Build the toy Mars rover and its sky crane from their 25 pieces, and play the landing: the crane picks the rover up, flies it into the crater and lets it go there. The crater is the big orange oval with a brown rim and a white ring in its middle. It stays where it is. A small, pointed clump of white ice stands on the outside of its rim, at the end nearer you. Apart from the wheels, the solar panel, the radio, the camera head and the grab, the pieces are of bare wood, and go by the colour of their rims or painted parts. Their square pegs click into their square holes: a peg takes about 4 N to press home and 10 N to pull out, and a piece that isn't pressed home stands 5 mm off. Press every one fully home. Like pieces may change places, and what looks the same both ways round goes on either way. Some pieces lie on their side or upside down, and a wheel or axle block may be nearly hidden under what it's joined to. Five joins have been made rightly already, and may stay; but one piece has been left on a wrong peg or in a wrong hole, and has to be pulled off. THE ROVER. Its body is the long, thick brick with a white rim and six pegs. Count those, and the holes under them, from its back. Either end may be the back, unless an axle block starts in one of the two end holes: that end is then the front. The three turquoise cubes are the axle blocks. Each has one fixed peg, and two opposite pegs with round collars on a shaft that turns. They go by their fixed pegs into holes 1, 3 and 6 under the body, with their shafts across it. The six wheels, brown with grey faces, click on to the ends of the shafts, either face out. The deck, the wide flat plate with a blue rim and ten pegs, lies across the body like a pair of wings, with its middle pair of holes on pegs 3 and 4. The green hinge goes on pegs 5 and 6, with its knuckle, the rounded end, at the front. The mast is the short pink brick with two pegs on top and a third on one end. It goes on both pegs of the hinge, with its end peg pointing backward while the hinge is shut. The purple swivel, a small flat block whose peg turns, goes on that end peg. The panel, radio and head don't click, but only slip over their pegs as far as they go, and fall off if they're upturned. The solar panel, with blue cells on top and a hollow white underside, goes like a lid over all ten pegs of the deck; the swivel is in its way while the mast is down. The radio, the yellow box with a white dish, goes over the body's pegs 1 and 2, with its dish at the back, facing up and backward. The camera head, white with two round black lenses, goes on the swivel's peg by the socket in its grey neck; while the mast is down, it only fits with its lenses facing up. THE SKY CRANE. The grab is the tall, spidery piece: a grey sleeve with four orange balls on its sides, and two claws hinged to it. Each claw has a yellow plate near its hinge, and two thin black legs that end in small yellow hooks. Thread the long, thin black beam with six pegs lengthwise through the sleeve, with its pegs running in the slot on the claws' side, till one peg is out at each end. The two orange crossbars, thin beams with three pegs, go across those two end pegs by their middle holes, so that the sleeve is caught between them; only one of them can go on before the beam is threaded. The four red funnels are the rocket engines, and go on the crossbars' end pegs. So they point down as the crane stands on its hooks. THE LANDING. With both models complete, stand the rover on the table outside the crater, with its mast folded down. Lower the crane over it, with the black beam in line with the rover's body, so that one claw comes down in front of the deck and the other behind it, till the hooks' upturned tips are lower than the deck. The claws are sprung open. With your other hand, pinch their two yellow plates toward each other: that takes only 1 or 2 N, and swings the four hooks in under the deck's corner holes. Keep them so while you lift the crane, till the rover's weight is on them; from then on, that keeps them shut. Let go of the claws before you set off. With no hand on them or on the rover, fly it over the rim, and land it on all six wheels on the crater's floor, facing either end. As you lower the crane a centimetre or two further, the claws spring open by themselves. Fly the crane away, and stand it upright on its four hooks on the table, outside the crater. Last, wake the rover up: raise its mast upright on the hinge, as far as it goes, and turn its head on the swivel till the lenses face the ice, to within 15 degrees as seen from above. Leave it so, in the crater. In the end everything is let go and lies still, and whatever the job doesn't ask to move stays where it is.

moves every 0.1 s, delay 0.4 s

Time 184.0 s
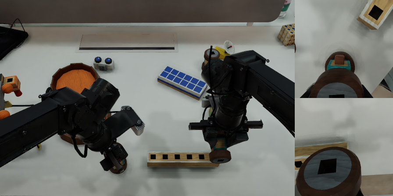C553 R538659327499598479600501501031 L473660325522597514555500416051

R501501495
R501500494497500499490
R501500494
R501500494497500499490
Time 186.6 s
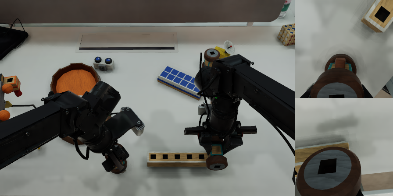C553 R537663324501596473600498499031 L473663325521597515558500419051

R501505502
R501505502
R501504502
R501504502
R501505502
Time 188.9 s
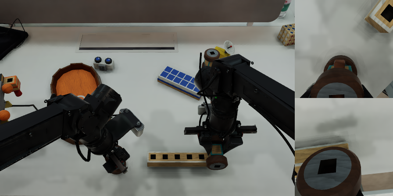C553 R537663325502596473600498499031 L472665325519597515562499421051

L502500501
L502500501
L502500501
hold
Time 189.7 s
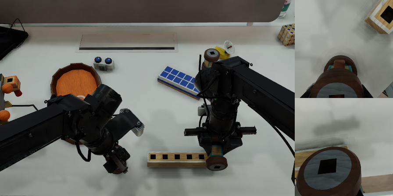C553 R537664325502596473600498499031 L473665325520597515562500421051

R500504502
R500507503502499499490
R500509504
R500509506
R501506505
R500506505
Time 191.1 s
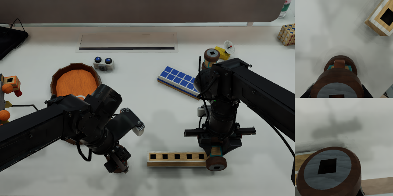C553 R537666325502597474600498499031 L473665325520597516562500421051

R500500498
R500500498
R500501498
R500501498
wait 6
R500500499500500500524 L501499501501500499524
R500499499500501500524 L502499502501501499524
R500498500501501500517 L502498504502501498517
R500497502 L503496508504500498500
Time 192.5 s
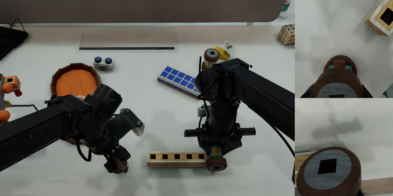C553 R537666325502597474600498499031 L473665325520597516562500421051

R500486506504500501500 L500485507504500498500
R500474510506500502500 L497473507505500499500
R501465516509501504496 L495459505505500499490
R502463518510501505500 L495452503504500499490
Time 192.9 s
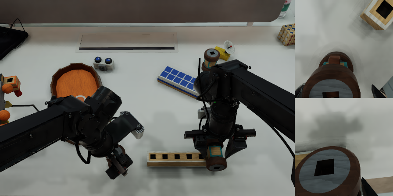C553 R538667324503596472600497499054 L473666323520597512561497421073

R505473529515501508500 L495464503506498494494
R507482538519501511500 L497478504508497489500
R510487557529500515500 L497489505513495480500
R511488569536499516500 L499491507519494472500
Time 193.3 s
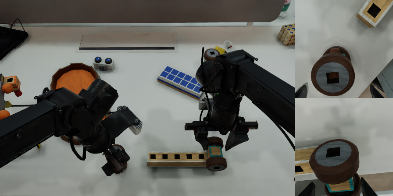C553 R537659328500598478600500498052 L472656322521597513561497421068

R511487578541496515500 L500489509525495466500
R510487581544494513500 L501486511529496464500
R511487583546492509500 L500483511532499465500
R512484583548492506500 L499481510535501467500
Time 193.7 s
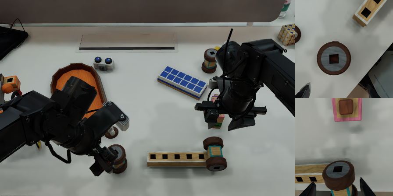C553 R541654342486599502599514498050 L468651319534592521564493424064

R512487582548491503500 L499485509533503474500
R512494580548490501500 L499488508531504480500
R511500570543491498500 L500501509525503487500
R510500561540492497500 L500513509520502491500
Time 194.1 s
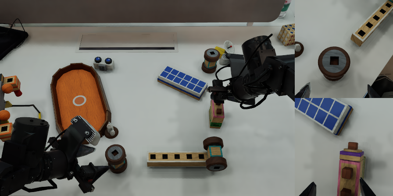C553 R546655368470584545596526513050 L466652317564562545565488425064

R507496549534494496500 L500518509514500495500
R506494541530495496500 L500515510512499497500
R504487531524496497500 L500508510511499498500
R504484524519497498500 L500503509510499499500
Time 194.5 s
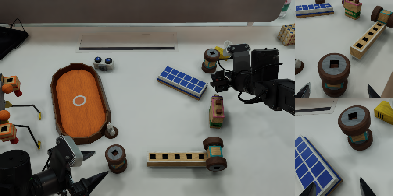C553 R550662396462550578592515535050 L465660317577533554559493420064

R503483514513499499500 L500494508509499499500
R502483508509499499500 L499490507508499499500
R501483505507500500500 L499490507507499499500
R501484504506500500500 L499491506506499499500
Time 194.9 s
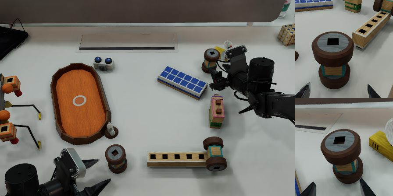C553 R551666406460534585591504542050 L465668317578530555559495420064

R501485504506500500500 L499491506506499499500
R501486504505500500500 L499491506506499500500
R501488503504500500500 L500494505504500500500
R501492502 L500496504
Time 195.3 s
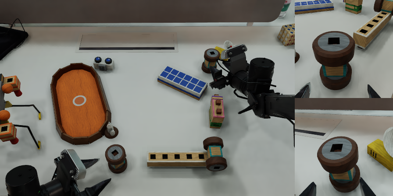C553 R552666408459530586591501542050 L465668317578528556559497419064

R501494501 L500498502
R500495500
R500496500
R500497500
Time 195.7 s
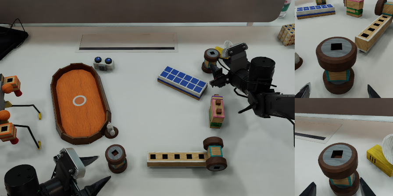C553 R552664409459527587591500542050 L465666319578525557559499420064

hold
hold
hold
hold
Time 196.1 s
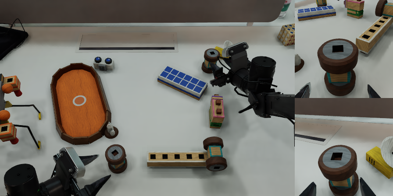C553 R552663409459526587591500542050 L465666319578525558559500420064

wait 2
R496507508 L508503506
R491513515 L517505512
R489521518 L521506516
R488527517497500501500 L519505517501497500500
R492523514497501501500 L514504514501497499500
R495521509496501501500 L510502511
R498521503495501500500 L505500506
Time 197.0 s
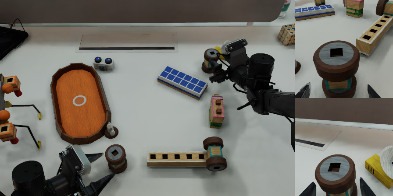C553 R551662413459524588590498543050 L469668322578526557559500419064

R499521499494501500500 L502499503
R500522498494502500468 L500500502500499500460
R500522498494502500468 L499500501500499500460
R500521498494501500470 L499500501500499500468
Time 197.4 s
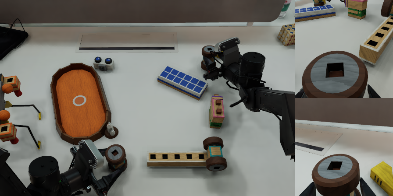C553 R548664418458521588590498544051 L474670326578525558560501420064

R500521498494501500470 L499500501500499500487
R500520497494501500470 L499500501500499500489
R500519497494501500490 L500500501500499500489
R500518497494501499490 L500500501500499500489
